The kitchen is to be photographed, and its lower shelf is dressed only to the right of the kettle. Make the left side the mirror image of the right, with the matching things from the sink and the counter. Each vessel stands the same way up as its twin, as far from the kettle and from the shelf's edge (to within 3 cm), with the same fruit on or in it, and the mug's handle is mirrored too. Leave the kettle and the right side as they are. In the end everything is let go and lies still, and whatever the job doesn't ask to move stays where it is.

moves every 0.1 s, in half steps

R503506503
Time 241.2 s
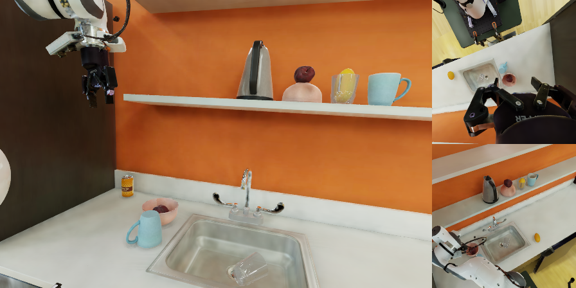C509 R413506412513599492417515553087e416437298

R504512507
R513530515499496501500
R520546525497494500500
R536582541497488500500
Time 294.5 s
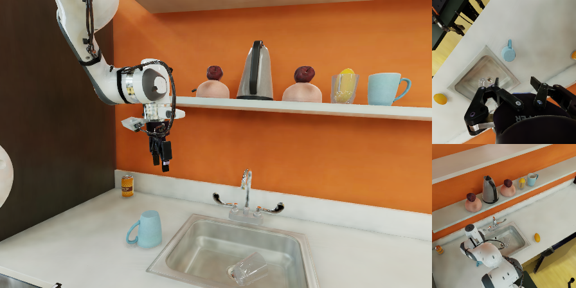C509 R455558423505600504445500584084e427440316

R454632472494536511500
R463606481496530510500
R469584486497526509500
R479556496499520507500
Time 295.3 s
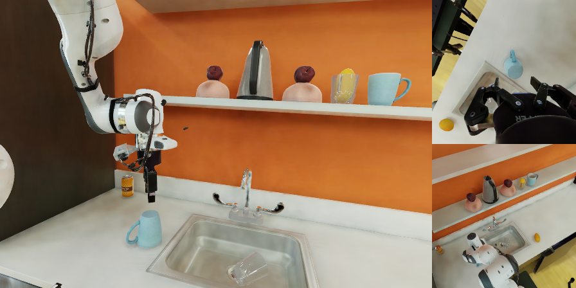C509 R449579416502600499460502592084e429442324

R495502517503506503500
R495502517503506503500
R495502517503506503500
R497502514
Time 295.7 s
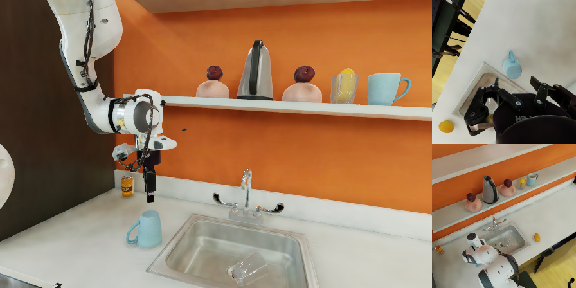C509 R448579416501600500461500592084e428442324

R500502511
R504502510
R504500507
R503500506
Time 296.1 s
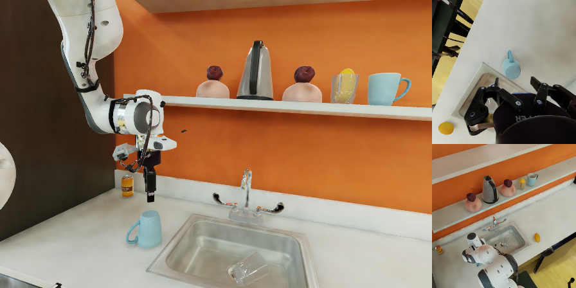C509 R448579417500600500462500593084e428443325

hold
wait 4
R500504497
R500508500
R500524500
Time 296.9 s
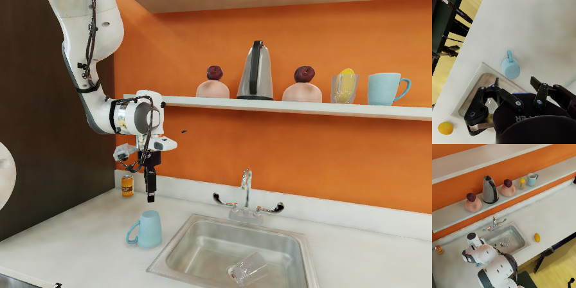C509 R448579418500600500462500593084e429443326

R500540503
R500564506
R500582508
R499586507
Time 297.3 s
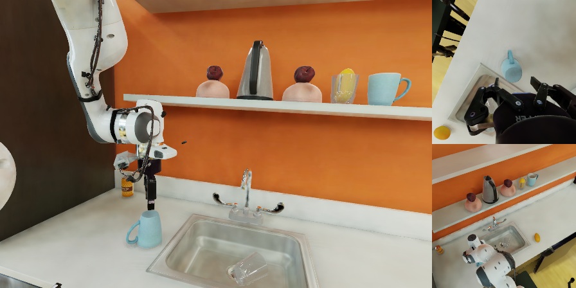C509 R448586418500600500462500593084e429445330

R499582507
R499568507
R500556508
R500542508
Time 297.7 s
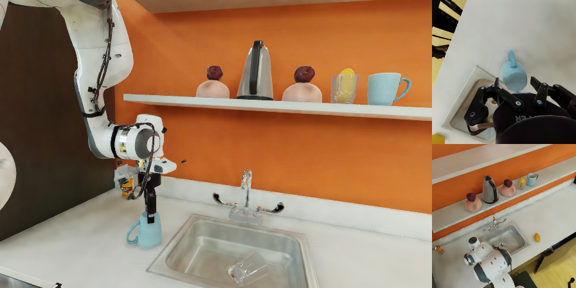C509 R448597418500600499462501593084e431450338

R500532506
R500522506
R500516506
R500510506
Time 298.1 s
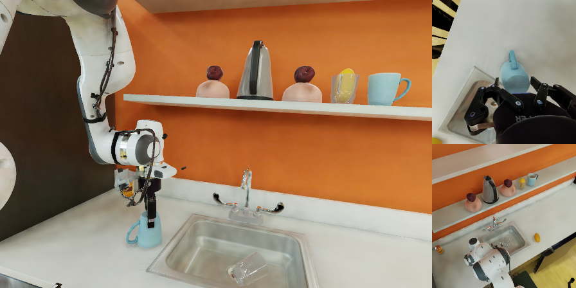C509 R448602418500600499462501593084e431452341

R500504503
hold
hold
hold
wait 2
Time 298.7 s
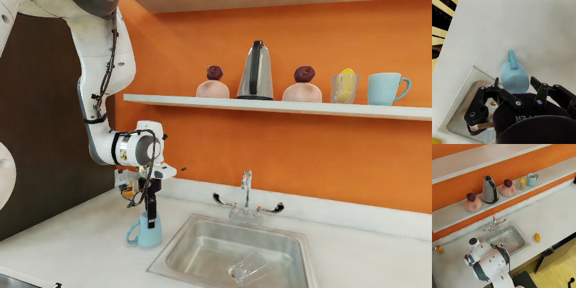C509 R448602419500600500462500593084e431452341

hold
R499502499500498500460
R499502499500498500460
R499502499500498500460
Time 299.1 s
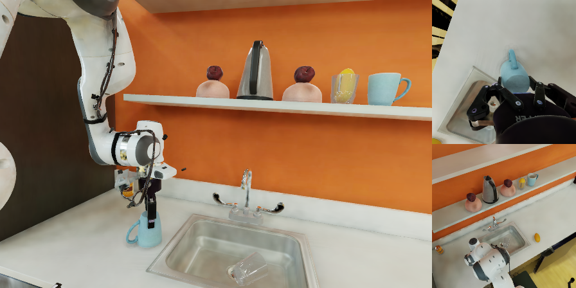C509 R448602419500600500462500593072e431452341

R499500499500498500460
R499500499500498500460
R499500499500498500460
hold
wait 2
